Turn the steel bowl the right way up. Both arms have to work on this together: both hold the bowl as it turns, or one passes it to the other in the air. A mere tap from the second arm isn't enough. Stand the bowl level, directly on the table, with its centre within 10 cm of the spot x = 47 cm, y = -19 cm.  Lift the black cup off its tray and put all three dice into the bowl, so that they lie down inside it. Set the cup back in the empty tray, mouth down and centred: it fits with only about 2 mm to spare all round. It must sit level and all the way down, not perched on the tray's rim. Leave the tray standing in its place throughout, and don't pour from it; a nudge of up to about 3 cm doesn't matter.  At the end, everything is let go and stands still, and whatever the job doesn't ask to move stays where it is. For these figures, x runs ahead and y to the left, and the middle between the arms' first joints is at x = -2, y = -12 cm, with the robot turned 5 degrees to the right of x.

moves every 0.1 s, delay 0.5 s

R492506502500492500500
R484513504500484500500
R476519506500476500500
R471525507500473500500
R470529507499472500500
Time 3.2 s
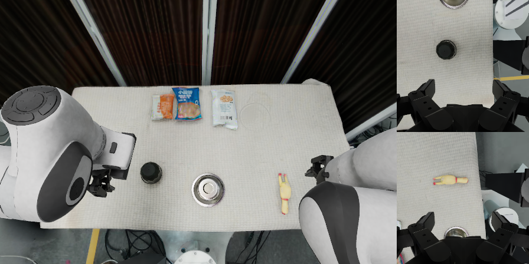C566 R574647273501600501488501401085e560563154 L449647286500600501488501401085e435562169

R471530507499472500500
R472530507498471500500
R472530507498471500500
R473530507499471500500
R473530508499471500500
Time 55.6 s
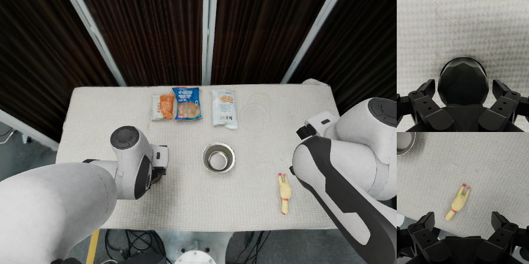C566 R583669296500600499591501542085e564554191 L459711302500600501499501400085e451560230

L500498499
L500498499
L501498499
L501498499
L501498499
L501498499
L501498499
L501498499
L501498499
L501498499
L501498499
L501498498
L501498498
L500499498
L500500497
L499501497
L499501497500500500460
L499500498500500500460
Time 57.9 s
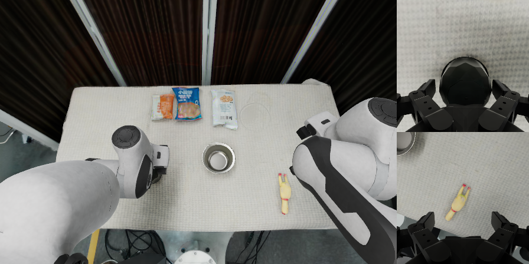C566 R583669296500600499591501542085e564554191 L459712302499600501499501400077e452560231

hold
hold
hold
hold
L500494501
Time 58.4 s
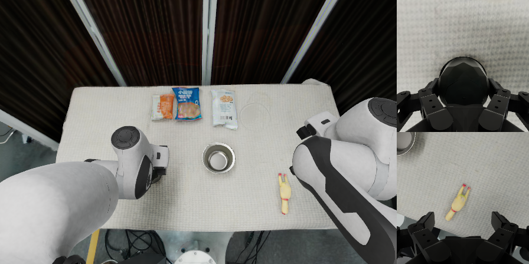C566 R583669296500600499591501542085e564554191 L459712302500600501498501400068e452560231

L501487501
L501468501
L500450500
L501431499
L503419498
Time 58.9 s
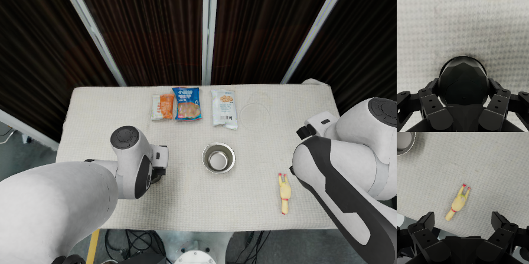C566 R583669296500600499591501542085e564554191 L458711302500600501498501400068e450560230

L502436497
L498458497
L495482497
L494498496500498504490
L494505496499498505490
L495505496499498505490
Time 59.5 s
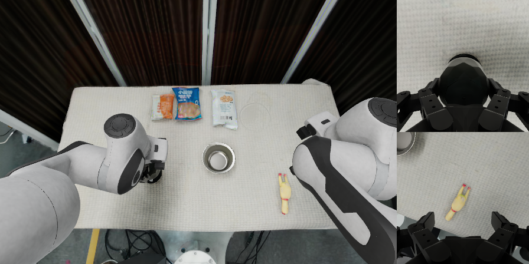C566 R583669296500600499591501542085e564554191 L459695303500600501496501400068e439556219

L496503498499499504490
L498501500
hold
L500500502
L500500503
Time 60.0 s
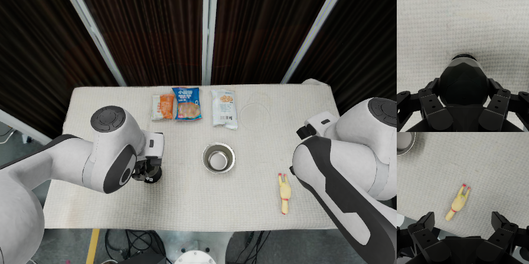C566 R583669296500600499591501542085e564554191 L459687302502600502497502400068e431555211

L500500503
L500500503
L500500503
L500500503
L501500502
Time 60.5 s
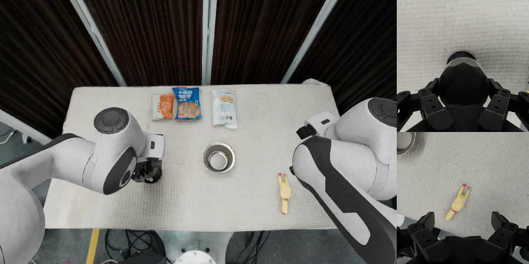C566 R583669296500600499591501542085e564554191 L458687301500600501498501400068e431555211

hold
hold
hold
hold
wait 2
R485503501501503500466 L486499501
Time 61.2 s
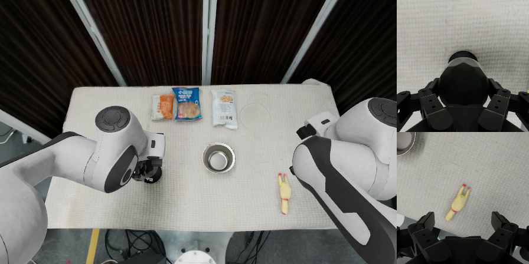C566 R583669296500600499591501542085e564554191 L458687302499600501498501400068e432555211

R470506502501507500466 L472499502
R457509502501511500467 L459499504
R462509501500510500481 L463499504
R459510501500511501500 L460499503
R459510501501512502500 L459498503
R454512502501514502500 L455498503
R463511502501512502500 L464498502
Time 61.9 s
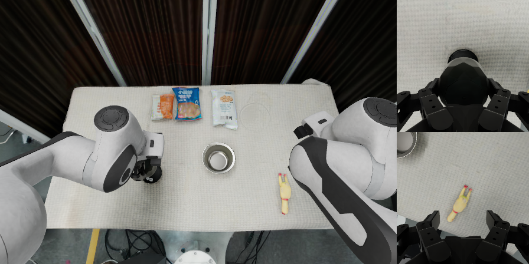C566 R580669297500600499592501540063e564554191 L456688303499600501499501400068e432555211

R460512502500512502500 L462498502
R458513503500513502500 L461498502
R453514504500515502500 L456498503
R461513504500512503500 L463499502
R459514504500512503500 L461500503
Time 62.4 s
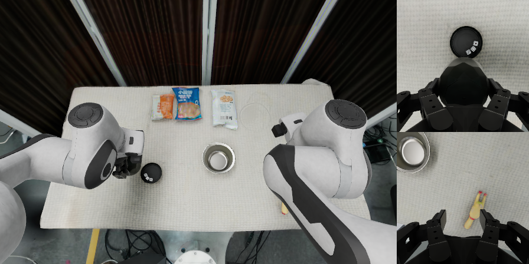C566 R566672297501600499595499530051e562554192 L442688304499600501500501400068e430555211

R457514504499513503500 L459501503
R452514505499515503500 L454501504
R460512505499511503500 L463502502
R457511507499512503500 L462502502
R456512508499513503500 L462502503
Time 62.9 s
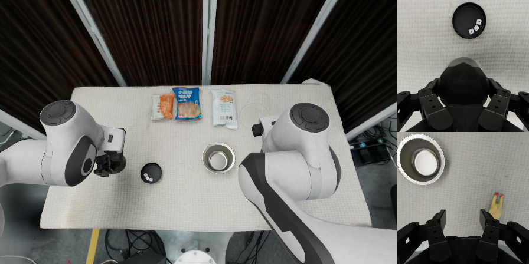C566 R552674298501600500598499518051e561554193 L429687306500600501500501400068e428556210

R450513509499515503500 L457502504
R459511508499511503500 L466502503
R457512507499512503500 L464502503
R456512508499513502500 L463503503
R450513508499514502500 L458503503
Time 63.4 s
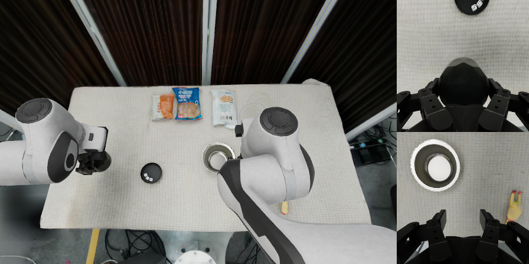C566 R539677297501600500600499506051e559555197 L416687307498600501499501400068e428556212

R459511508499511502500 L465503502
R458512508499511501500 L477503501
R458513509499512501500 L489503500
R454514510499513500500 L497502499
R462512509500510500500 L499502499
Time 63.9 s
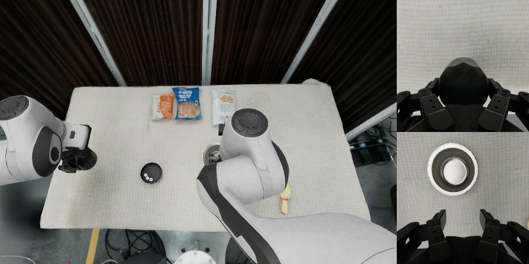C566 R525680298500600501600500492051e557555202 L403687309498600501499501400068e428556215

R460513509500510500500 L500502499
R458513510500511500500 L499501499
R453514510499513500500 L498501499
R461512509499510500500 L497501499
R459513509499511500500 L498500499
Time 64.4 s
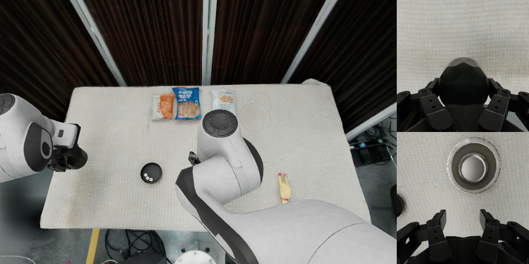C566 R510683299499600500598501479051e555557208 L396687309497600501499501400068e430556219

R458513509499512500500
R453514509499513500500
R461511508499510500500
R459512508499510500500
R458513509499511500500
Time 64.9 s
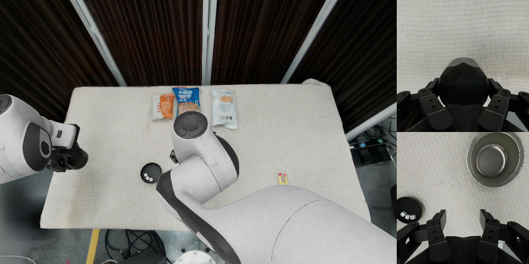C566 R496686300499600500594501467051e552559216 L396687309499600501498501400068e430557219

R454513509499513499500
R463511508499511499500
R462513508499511499500
R461515509499512499500
R457516510499513498500
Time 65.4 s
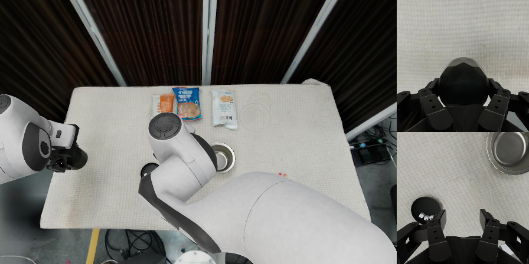C566 R482689300498600501590502456051e548563223 L396687309499600501498501400068e430557219

R460525509499511498500
R467532509499509498500
R476535509499508499500
R486534509499506499500
R492529510500504500500
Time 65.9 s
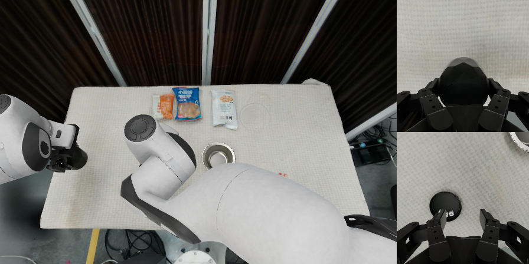C566 R468692301498600501583503445051e542568230 L396687309499600501498501400068e430557219

R494524510500503500500
R495519509
R495515508
R494513508
R494512507
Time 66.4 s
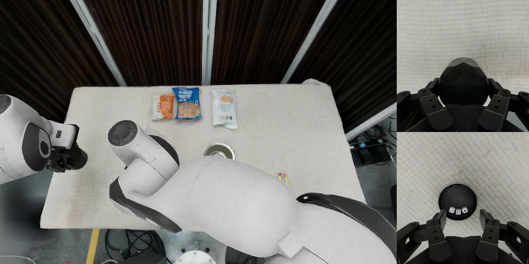C566 R459702301499600500579500438051e536575237 L396687309499600501498501400068e430557219

R494513507
R495513507
R495512507
R495509507
R495506508
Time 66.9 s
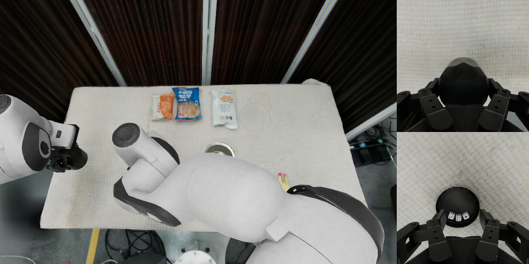C566 R459707302499600499578500438051e534578240 L396687309499600501498501400068e430557219

R495504508
R495503507
R495504506
R496504504
R498503502
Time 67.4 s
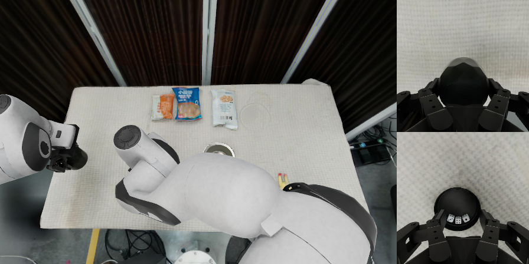C566 R459710301499600499578500438051e533580241 L396687309499600501498501400068e430557219

hold
hold
R500498499
R500498499
R502500501506500496476
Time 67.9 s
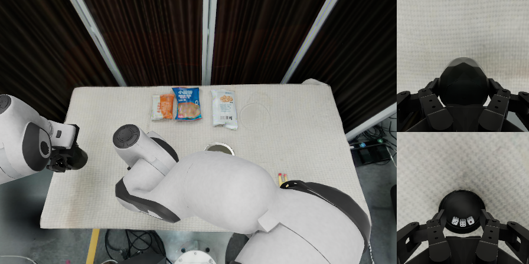C566 R458711303499600500577501436051e533581242 L396687309499600501498501400068e430557219

R504501503511500492476
R504504502512500491476
R504505500510500492491
R503504499506500495500
R505504501503500497500
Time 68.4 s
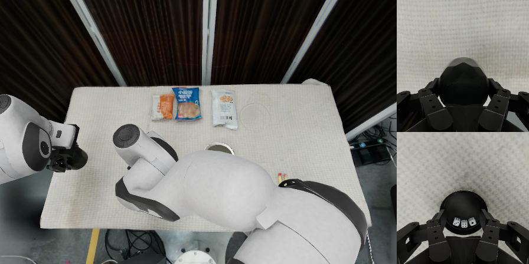C566 R457712304499600500577501436051e532582242 L396687309499600501498501400068e430557219

R506505502
R507507503
R506508502
R504509501
R503507501
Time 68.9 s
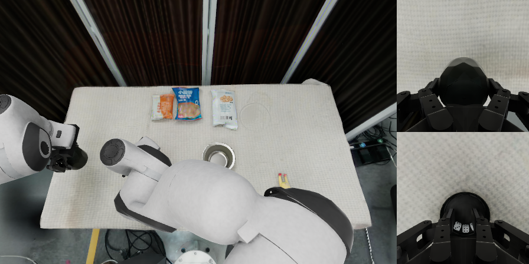C566 R457713304508599512577501437027e528582239 L396687309499600501498501400068e430557219

R503505501
R502503501
R502501501
R502501501
R502501501
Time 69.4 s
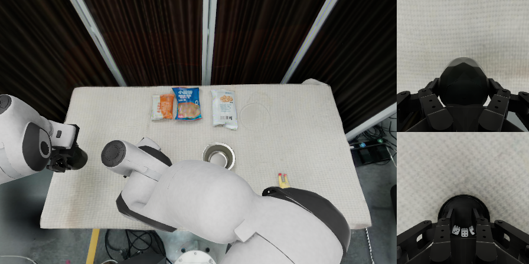C566 R458715305509599513577501437027e527583240 L396687309499600501498501400068e430557219

R502501501
hold
hold
hold
hold
R500500498499500501519
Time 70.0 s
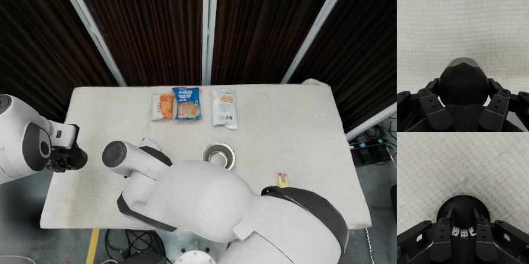C566 R458716305509599513577501437027e527583240 L396687309499600501498501400068e430557219

R500500497499500502519
R499500495497500502518
R498500494496500503507
R498500492495500504500
R497500490494500505500
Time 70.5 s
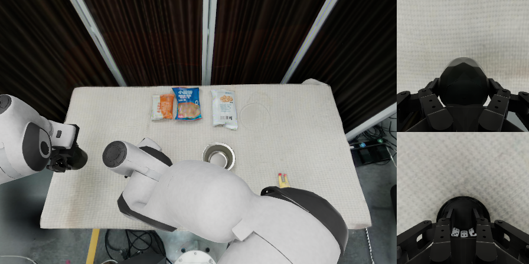C566 R459716305509599513577501437027e526583240 L396687309499600501498501400068e430557219

R496500489493500505500
R496500488492500505500
R496499489492500505500
R497499489492500505500
R498499491493499504500
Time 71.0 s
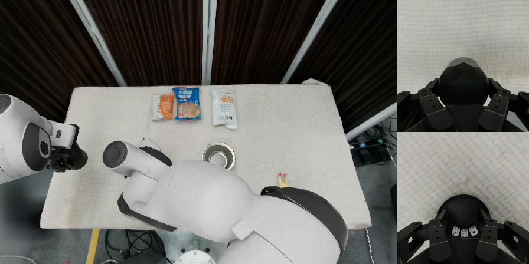C566 R458716305508599513577502437046e527583240 L396687309499600501498501400068e430556219

R499499492494499503500
R499499493495499503500
R499499492495500503500
R499499492495500503500
R500499494496500502500
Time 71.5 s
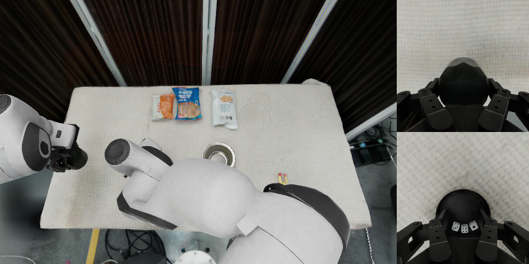C566 R457717303505599509577502436046e528583241 L396687309499600501498501400068e430556219

R501499496
R501499497
R501499498
hold
hold
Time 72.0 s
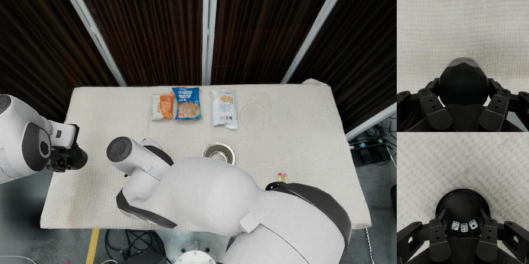C566 R456717302503600506577502436046e529583242 L396687309499600501498501400068e430556219

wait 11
R500499498499500500495
R499499497498500501495
R498499497498500501495
R498500496497500502500
R498500498
hold
